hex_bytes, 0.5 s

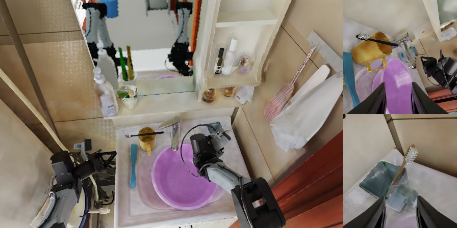R 206 823 493, 50 41 77, 73 29 -62, 37. L -234 761 389, 71 22 67, 51 -81 -29, 31. Camera 958, 0 79 61, 100 0 0

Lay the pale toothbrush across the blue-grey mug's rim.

81771B7E4457884B5E9DB800800800800800800B0B
